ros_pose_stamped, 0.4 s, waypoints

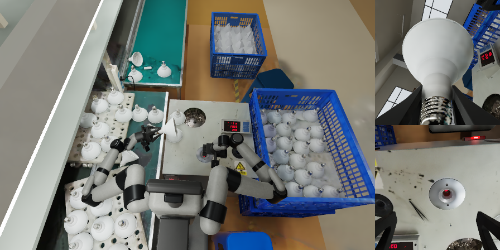R 311 -186 211, -1 0 -100, 4 100 0, 89. L 386 124 334, 32 -94 11, -29 -21 -93, 31. Camera -165 -33 1354, 51 1 -86, 5 -100 2
right_pose: {position: {x: 0.3109, y: -0.1856, z: 0.2113}, orientation: {x: -0.019, y: -1.000, z: -0.002, w: 0.007}}
right_gripper: {position: 0.0891}
left_pose: {position: {x: 0.3859, y: 0.1245, z: 0.3343}, orientation: {x: 0.223, y: -0.629, z: 0.745, w: 0.009}}
left_gripper: {position: 0.0314}

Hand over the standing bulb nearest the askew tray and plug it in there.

right_pose: {position: {x: 0.3111, y: -0.1828, z: 0.2102}, orientation: {x: -0.019, y: -1.000, z: -0.011, w: 0.011}}
left_pose: {position: {x: 0.3861, y: 0.1247, z: 0.3379}, orientation: {x: 0.220, y: -0.627, z: 0.747, w: 0.010}}
left_gripper: {position: 0.0197}
